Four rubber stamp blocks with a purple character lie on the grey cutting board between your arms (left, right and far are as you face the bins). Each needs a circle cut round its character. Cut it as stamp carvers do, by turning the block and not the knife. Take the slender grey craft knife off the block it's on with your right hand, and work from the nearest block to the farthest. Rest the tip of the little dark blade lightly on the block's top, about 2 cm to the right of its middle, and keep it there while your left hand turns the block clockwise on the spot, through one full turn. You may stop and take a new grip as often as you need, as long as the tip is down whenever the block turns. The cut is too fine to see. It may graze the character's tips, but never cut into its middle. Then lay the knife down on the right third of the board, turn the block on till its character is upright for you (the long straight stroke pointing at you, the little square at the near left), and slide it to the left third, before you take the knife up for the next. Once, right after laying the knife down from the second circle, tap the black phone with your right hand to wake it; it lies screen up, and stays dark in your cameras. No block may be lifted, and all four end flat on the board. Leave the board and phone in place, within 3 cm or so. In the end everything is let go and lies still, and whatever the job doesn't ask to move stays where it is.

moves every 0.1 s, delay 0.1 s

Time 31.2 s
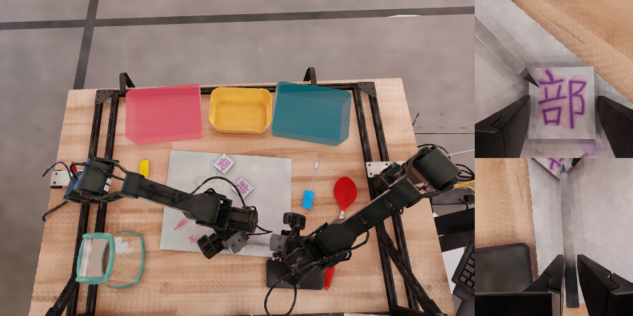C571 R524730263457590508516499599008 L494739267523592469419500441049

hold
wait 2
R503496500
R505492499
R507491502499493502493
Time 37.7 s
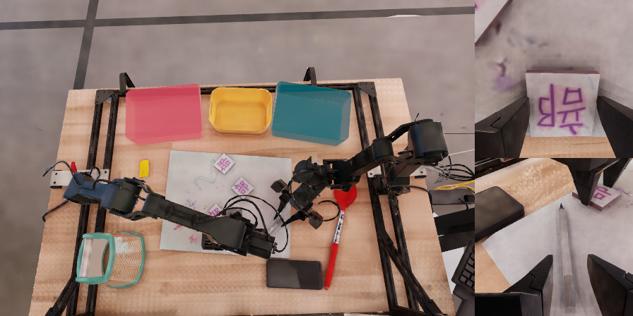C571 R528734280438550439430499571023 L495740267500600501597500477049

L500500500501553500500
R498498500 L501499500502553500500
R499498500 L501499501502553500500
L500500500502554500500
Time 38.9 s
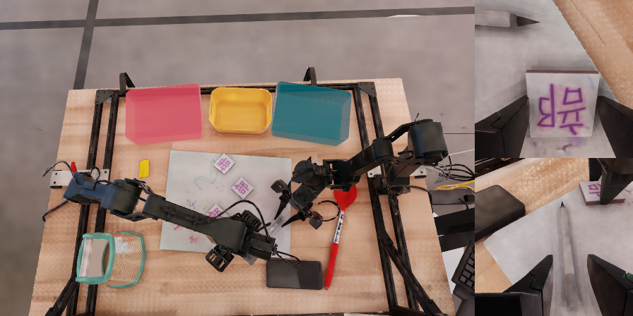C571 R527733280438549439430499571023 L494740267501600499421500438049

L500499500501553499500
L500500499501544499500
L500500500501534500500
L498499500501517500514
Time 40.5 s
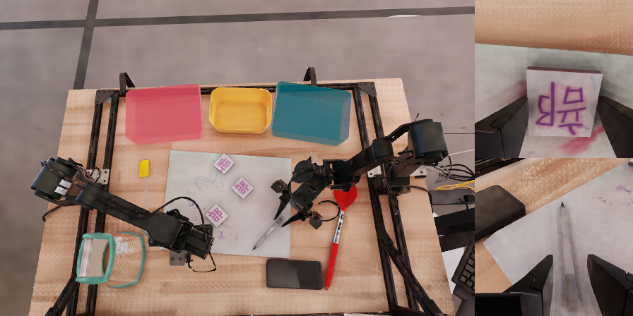C571 R527733280438549439430499571023 L455740271501600499400501501050

L497500501500500500514
L500500500500500500510
hold
hold
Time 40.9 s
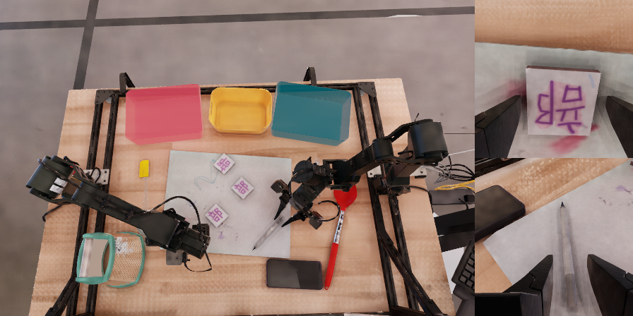C571 R527733280438549439430499571023 L455740272501600499400501501064

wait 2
L500494500
L500488500
L500483500
L500480500
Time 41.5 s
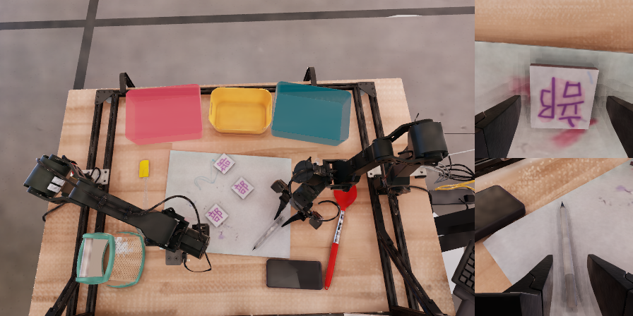C571 R527733280438549439430499571023 L455736272501600499400501501064

L499487500
L501496500
hold
hold
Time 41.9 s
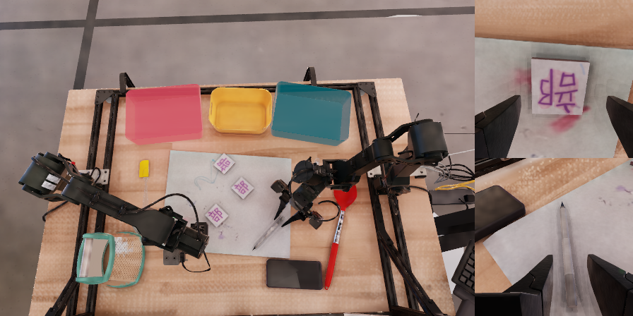C571 R527733280438549439430499571023 L455733272501600499400501501064

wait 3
R498506500
R497511498500499499500
R496514498
R497516498
R499512500501499500477
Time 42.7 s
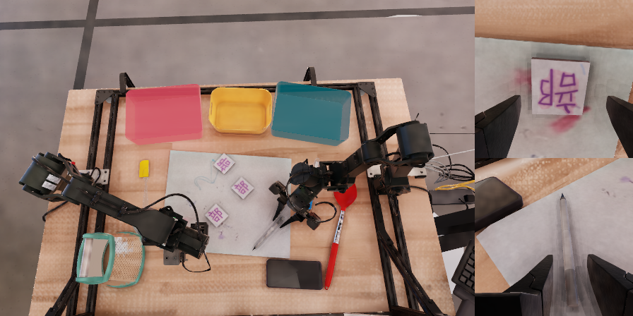C571 R526738279439550439429500571023 L455733272501600499400501501064

R499507500501499501477
R499503500500500500488
R500502500500500499493
R501502501500500499493
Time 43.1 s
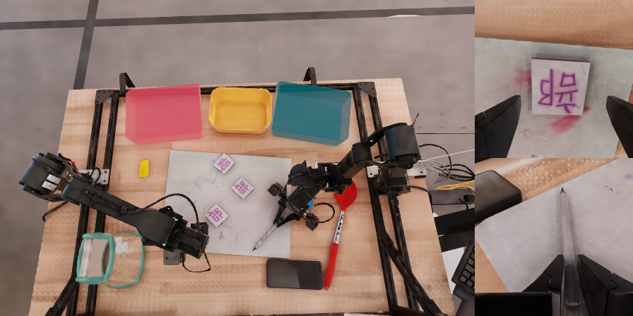C571 R526739279439549438428499570008 L455733272501600499400501501064

R501502500500500499493
R501502500
R501502500
hold
R501495501 L503499502499492498500
R501489501 L505500504498484497500
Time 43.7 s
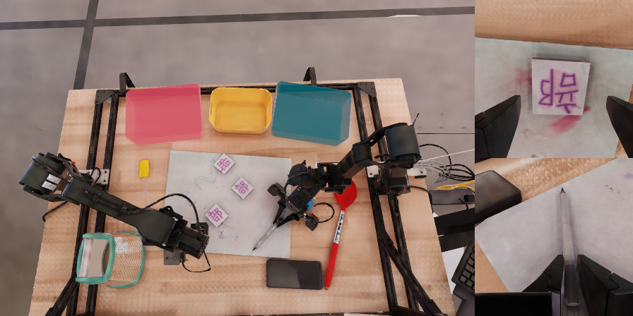C571 R526739279439550438428499570008 L455733272502600499400502499064

R495479505503507496493 L512500507496468494500
R490472510504513493493 L516499509495457492500
R483473517507521486493 L519499511495451491500
R479475521508526482493 L519499512495451491500
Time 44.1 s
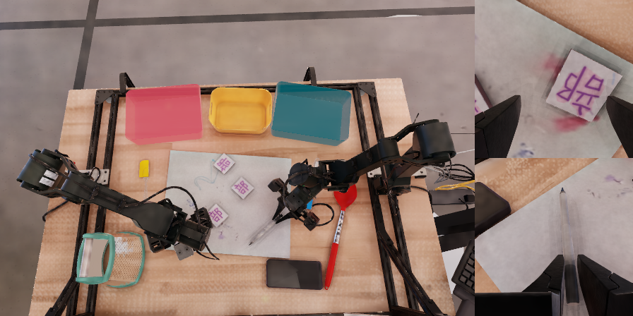C571 R523731283437560451440502580008 L461733275513599498416510447064

R477475523509529481493 L519499512494450491505
R478475523509529481493 L519499512494450491505
R483479518507522486493 L519500512495451491500
R488485512505515490493 L519499512495451491500
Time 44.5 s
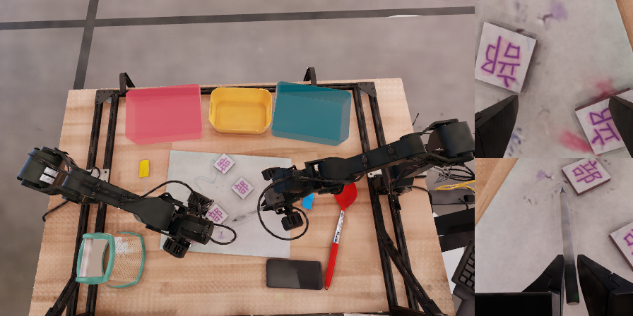C571 R515722291443581485475501597008 L468733280525597505470513405068

R494494505503507495493 L519498512495450490500
R497497501 L519499512494450490500
L519499512495451491500
R499498500 L518499511495452491500
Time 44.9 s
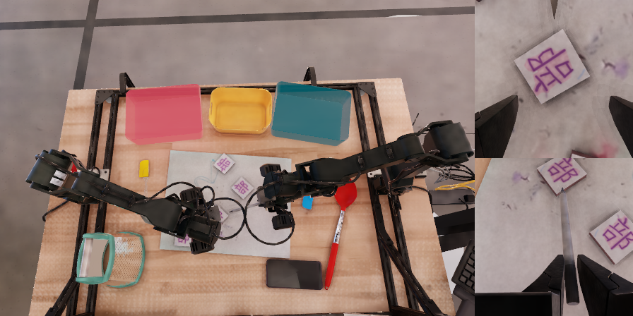C571 R513721293446584491481499598008 L476733285529594519539506408068

R499498500 L513499509496464493500
R499498500 L509500506497475495500
L505499502499489498500
L502500501500496499500
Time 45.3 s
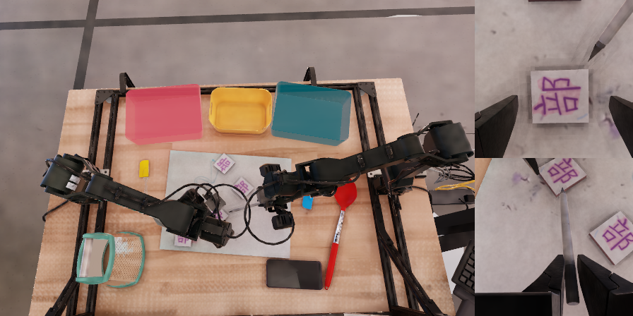C571 R513721293446583491481499598008 L480732287526592527572500431068

hold
hold
hold
hold
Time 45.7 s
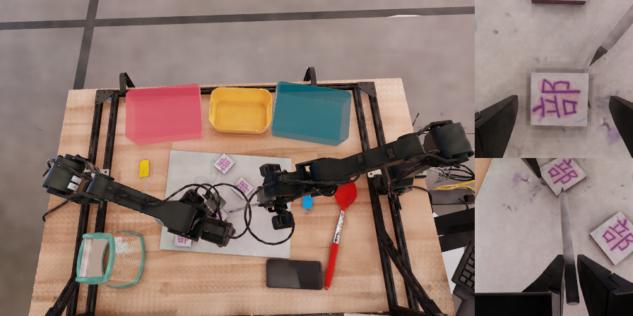C571 R513721293445583490481499598008 L481733288527592528572500431068

hold
R497502499 L500505499
R494504499 L500510499
R491507498 L500516499500500500495
R489509498 L500517499499500500495
R492509498 L500513500
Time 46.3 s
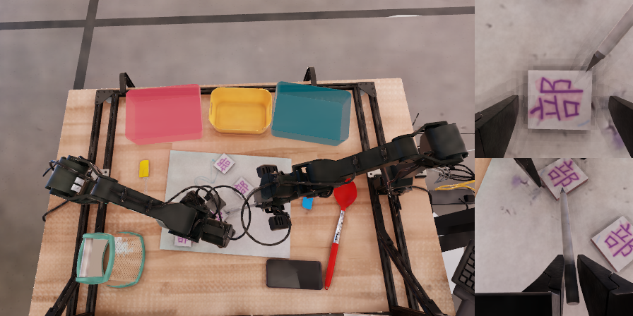C571 R510723292445583490481499598008 L480738287527592527572500430065

R496507499499500500493 L500507500
R499507500 L500502500500500500481
R500506500 L499501500501500500481
R501505500 L500500500500500500488
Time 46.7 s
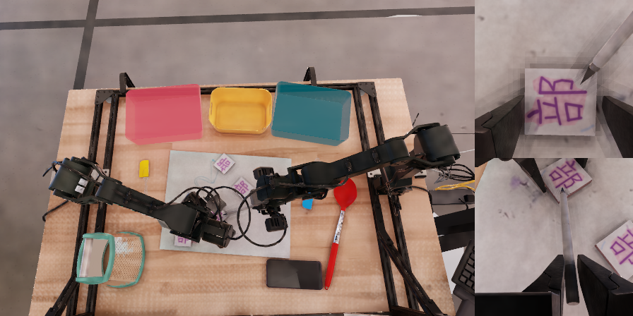C571 R509726292445583490480499598008 L480739287527592527572500430053

R501503500 L500501500500500500492
R501503500 L500500501500500500492
L500500500500500500493
R501502500
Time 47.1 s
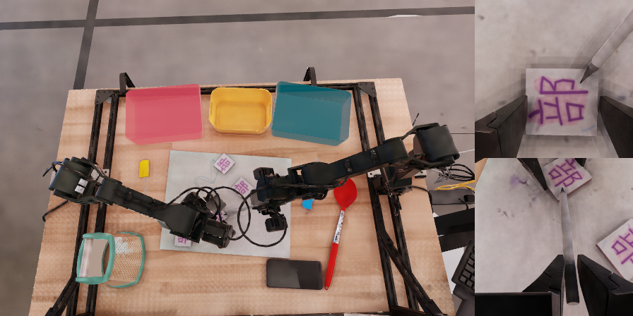C571 R509726292445583490480499598008 L480739287527592527572500430053

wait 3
L500500500500512500490
L500500500501523500490
L500500500502539500490
L501500499501549500490
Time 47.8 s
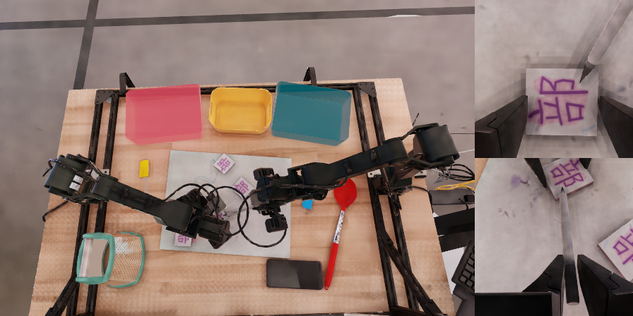C571 R509726291445583489480500598008 L480739288534592520550500413052

R500500500 L501500499501554500490
R500500501 L500500498501554500490
R500501500500500499493 L499500498501553499490
L499499499501552499490
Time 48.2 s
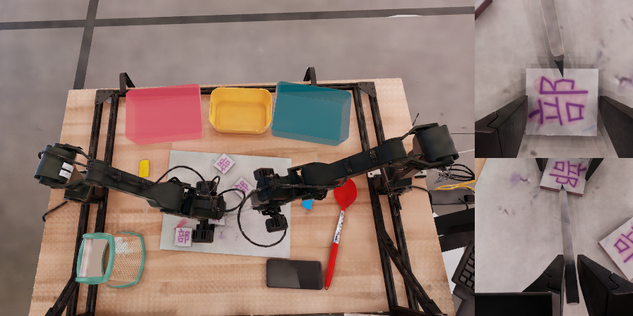C571 R509727291446583489480500598008 L480739287538592491476500403052

L500499499501543499490
L501499499501534500490
L500500499500518500519
L500499500500506500519
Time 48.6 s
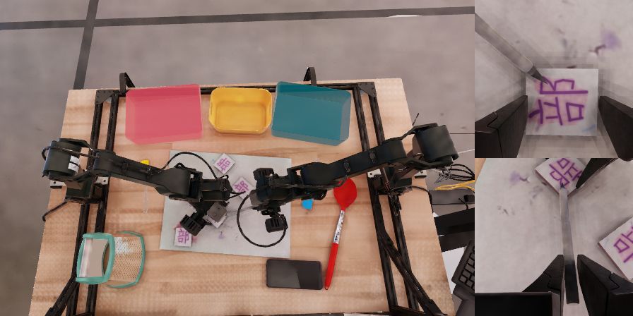C571 R509727291446584489480500598008 L480739287530592474433501426055

L499497499500488500514
L500492500499475500500
L500493500499459500500
L500495501499450500500
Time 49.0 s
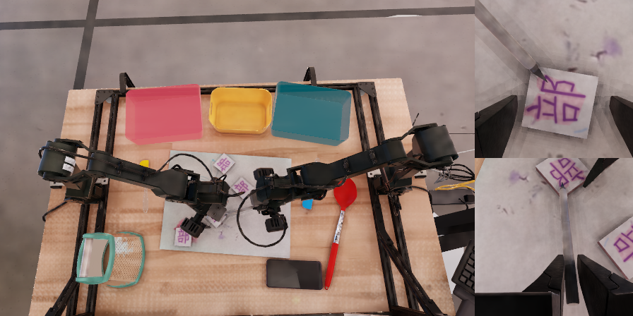C571 R509727291446584489480500598008 L480737287536592484459500409069

L499498500498446500500
R500500500 L500500501498445500500
L500503501498445500500
L500504501499445500500
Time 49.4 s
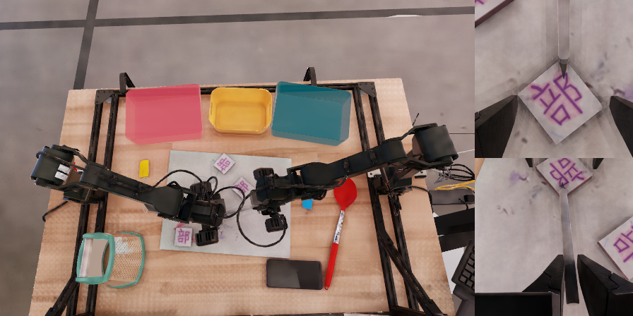C571 R509727291446584489480500598008 L480737287537592513534499406069

R500500501 L500507501499455500500
R501500501 L500508499499465500500
R501501500 L500505500499483500492
L500501500500495500492
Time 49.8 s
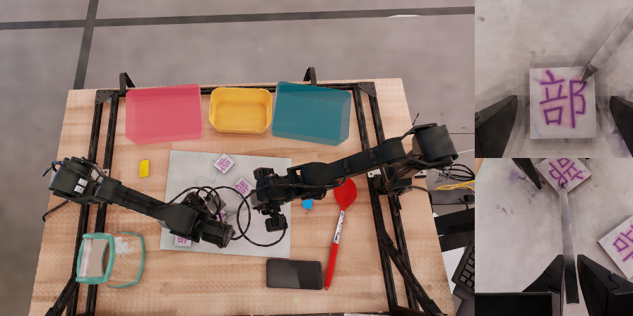C571 R509727292446584490481500598008 L480739287525592529576499435067

L500501500500501501478
L500500499500500500482
L500501500500500500489
hold
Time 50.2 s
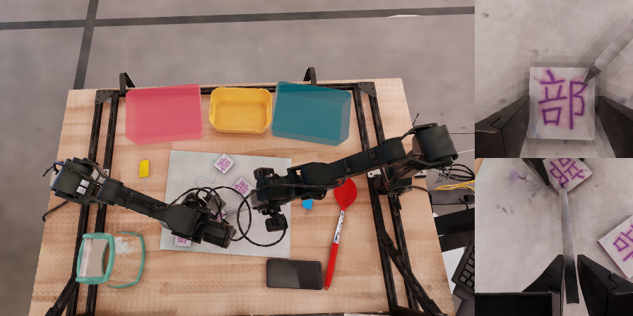C571 R509727292446584490481500598008 L480739287526592528575500434049

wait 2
L500500499500512500506
R500501500500500499493 L500500499501524500500
L500500500502540500500
L500500500502550500500
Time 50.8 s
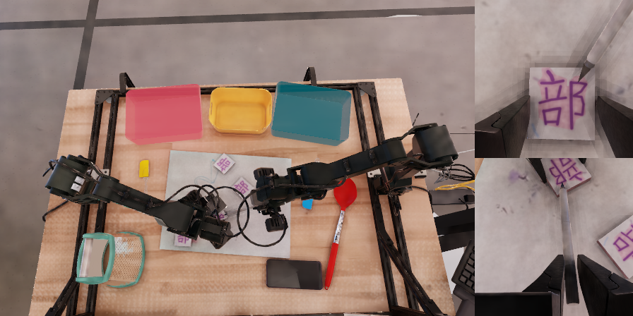C571 R509727292447584490481500598008 L481739287533592521553500415049

L500500500502555500500
R501501500 L500500499501555500500
R501501500501500499493 L500500498501555500500
L500499499501555499500
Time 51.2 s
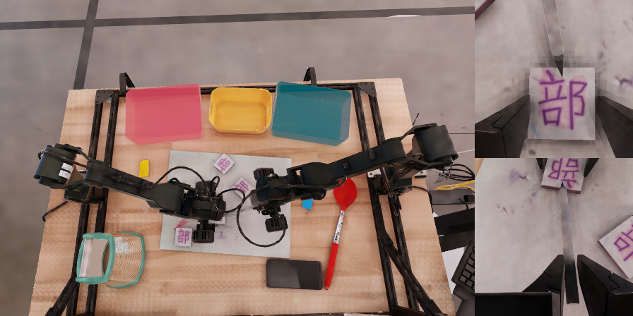C571 R509727291447584489480500598008 L480739287538592492478500402049

R500501500 L500499499501545499500
L500499499501535500500
L500499499500518500500
L500500500500506500500
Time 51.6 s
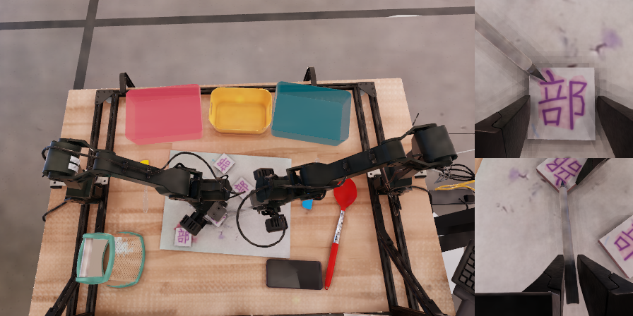C571 R509727291447584490480500598008 L480739287529592475433501426049

hold
hold
hold
hold
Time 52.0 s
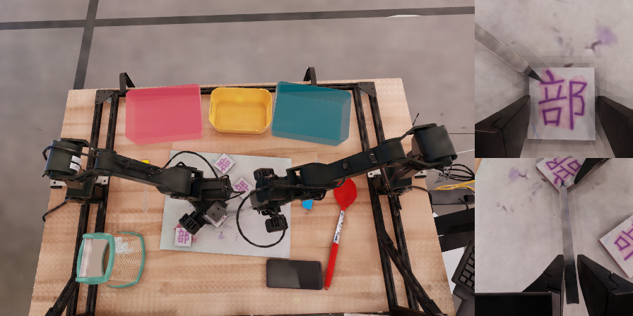C571 R509727291447584490480499598008 L480739287529592475434500425049

L500500500500500500522
L501499500500500500522
L500496500499488500515
L500492500499475500500
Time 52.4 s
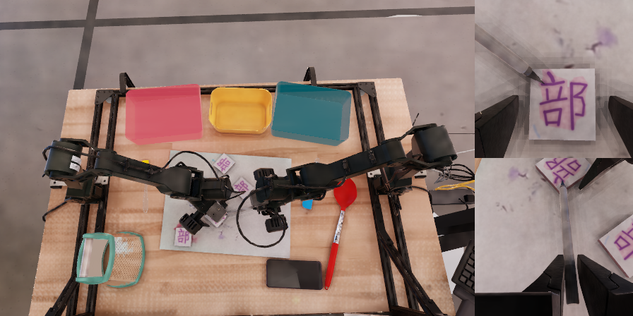C571 R509727291447584490480499598008 L480739287531592475436500423069

L499493500499459500500
L500495501499450500500
L500498501498445500500
L500499501498445500500
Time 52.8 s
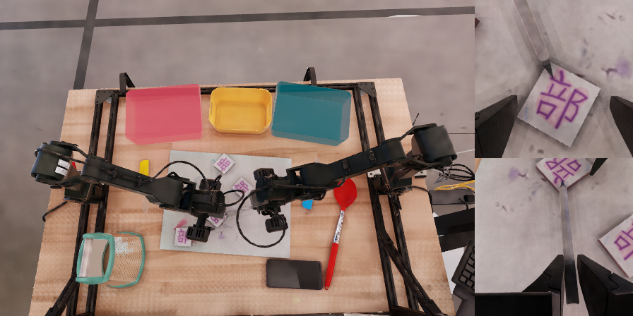C571 R509727291447584490480499598008 L480736287539592498497500400069

L500502501498445500500
L499505501499446501500
R500501500500500499493 L499507501499455501500
L500508501499465500500
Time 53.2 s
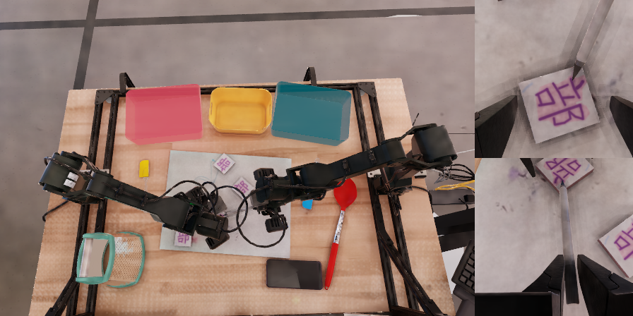C571 R509727291448585490480499598008 L480738287529592524565500424069

L500505501500483500492
L500501500500494500492
L500500500500500500477
L500501500500500500481
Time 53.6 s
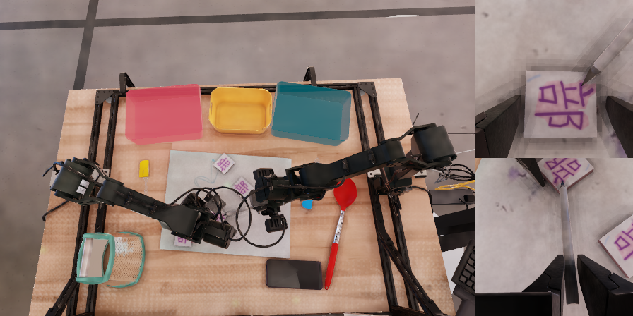C571 R509727291448585490480499598008 L481739287526592528575500434056

L499501500500500500489
L500500500500500500493
L499500501500500501493
L500500500500500500493
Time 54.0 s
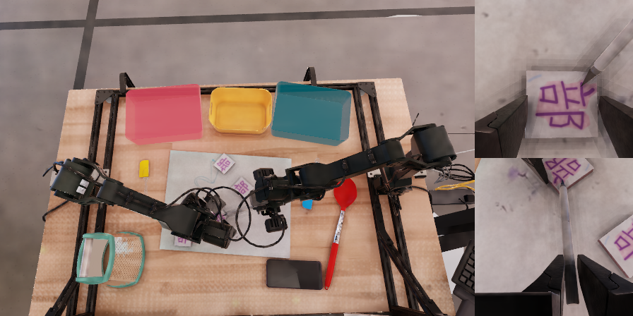C571 R509728291448585490480499598008 L481739287526592528575500434052

L500500500500512500490
L499500500501524500490
L500500500502541500490
R501501500 L500500500502550500490
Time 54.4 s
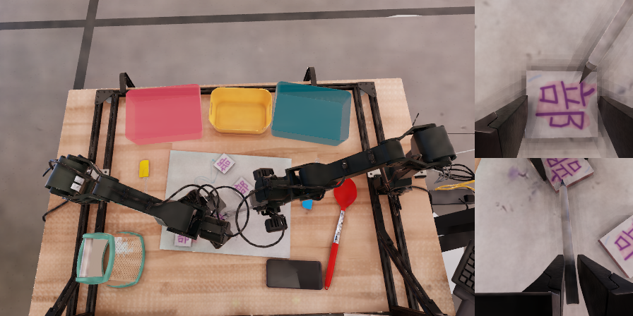C571 R509728291448585490480500598008 L480739287533592520553500415052

L500500499502555500490
R500501500500500499493 L500500499501555500490
L500499499501555500490
L500499499501555499490
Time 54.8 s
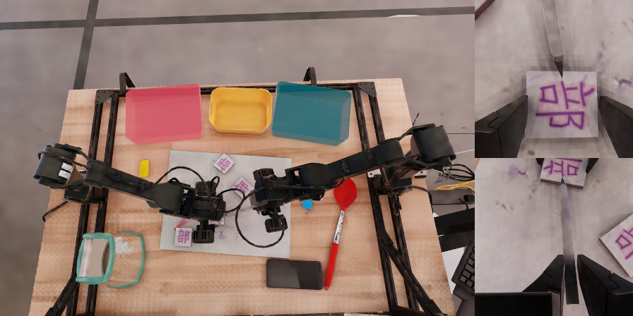C571 R509728292449585490480500598008 L480739287538592492478500402052

L500499499502546499490
L500499499501535499490
L501499499500518500519
L501499500500506500519
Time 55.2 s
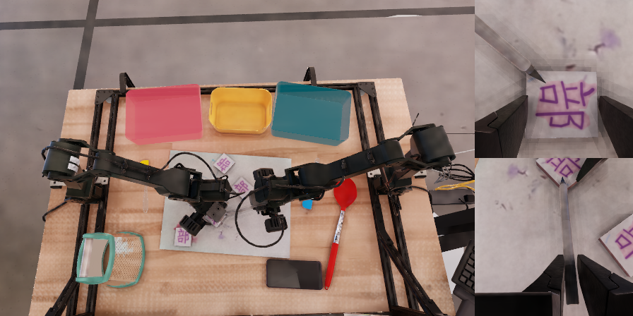C571 R510728292449585490481500598008 L480739287530592474433501426055

L500496499500488500514
L500492500499476500500
L500492501499460500500
L500495502499449500500
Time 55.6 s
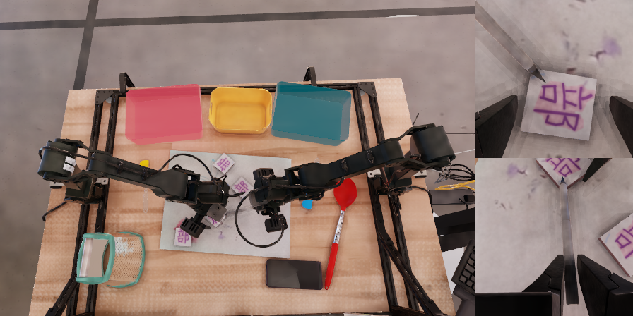C571 R510728292449585490481500598008 L480737287535592483458500409069

R500500500 L500498501498444500500
L501499502498445500500
L501501502499446500500
R501500500 L501503501499446500500
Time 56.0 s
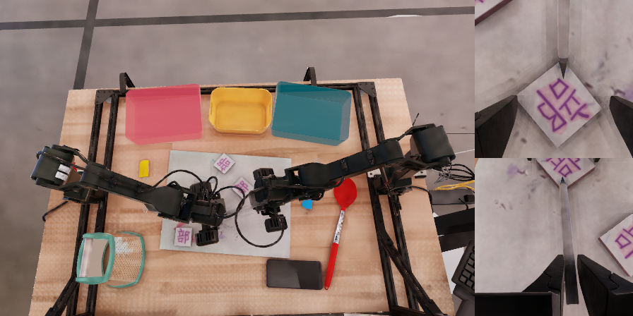C571 R510728292449585490481500598008 L480737287536592513534499406069

L500506501499455500500
R501501500500499499493 L500507500499465500500
L501505501500483500492
L501501500500494500492
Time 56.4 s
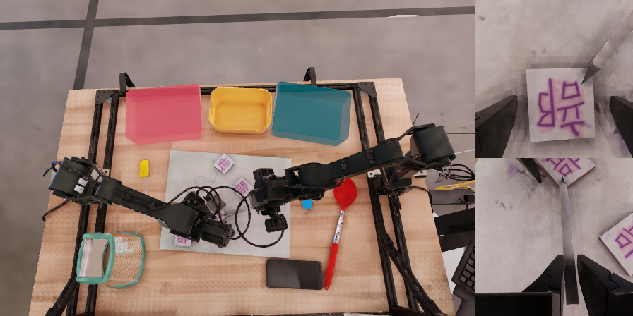C571 R510728292449586490480500598008 L480740287525593528576499435067

L501500500500500500478
L501499500500500500482
L500500500500500500489
hold
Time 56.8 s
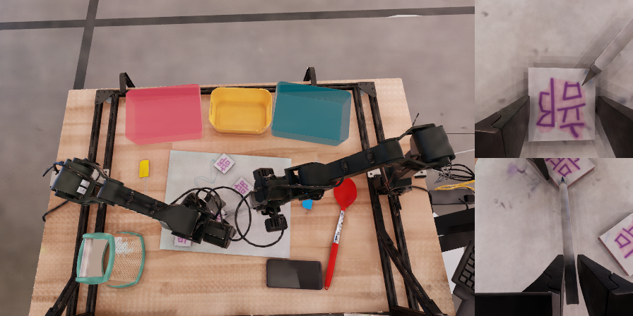C571 R510728292449586490480500598008 L480740287525592528575500434049

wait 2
L500500500500511500506
L500499500501522500500
L500499500501537500500
R500501500 L500500500502545500500
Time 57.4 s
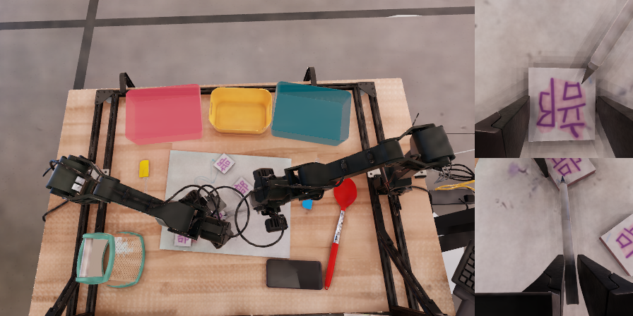C571 R510728291449586489480500598008 L480739288532592521555500417049

L500500499501550500500
R500501500500500499493 L500499499501550499500
L500499498501551499500
L501499498502551499500
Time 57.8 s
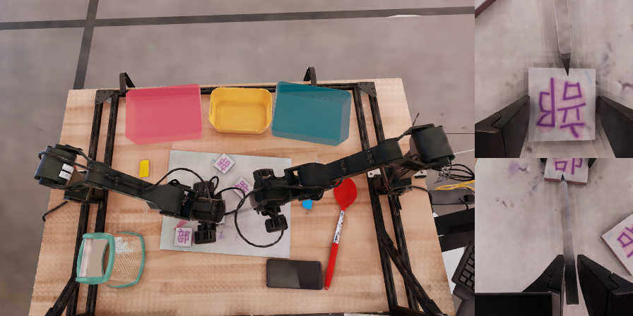C571 R510729291450586490480500598008 L480739287538592495488500401049

R500501501 L500500499502550500500
L500499499501549500500
L499499499500540500500
R500500499500500499493 L500499499500532499500
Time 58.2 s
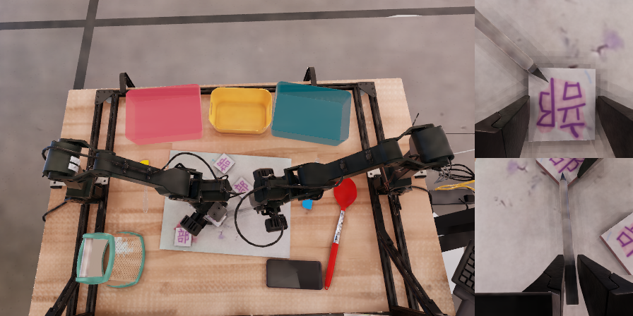C571 R510729292450586490480500598008 L480739287528592473429501430049

L500500500500516499500
L500499500500505500500
hold
hold
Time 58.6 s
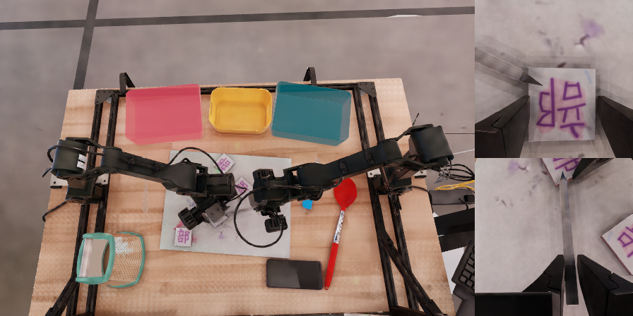C571 R510729291451586490480500598008 L480739287524592469420500439049

hold
hold
R503496501
R505491501
R515493505499495504493 L501500500
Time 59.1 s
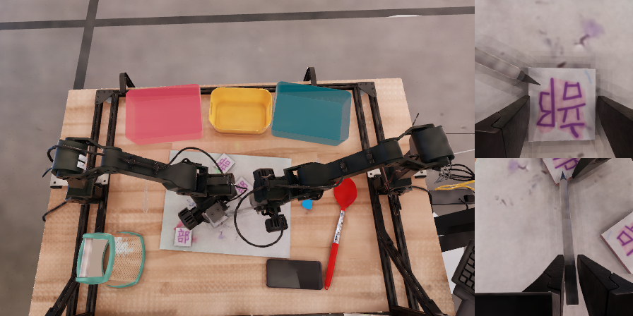C571 R511728292451587490480500598008 L480739287524592469420500440049

R522496508498489508493
R531509513495481514493
R535517517494475518493
R534522516494476518493
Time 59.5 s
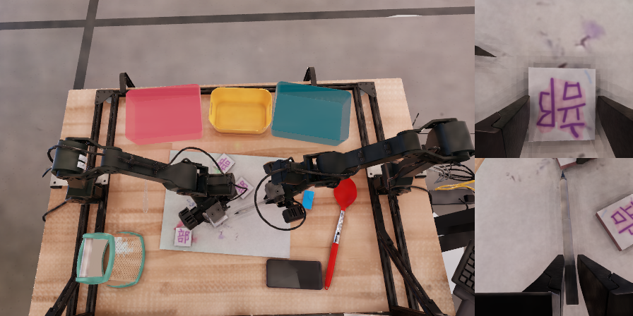C571 R522730298442576472459502591008 L480739287524592469420500440049

R529520513495479516493
R516518507497488509493
R506517502499495503493
R500511499
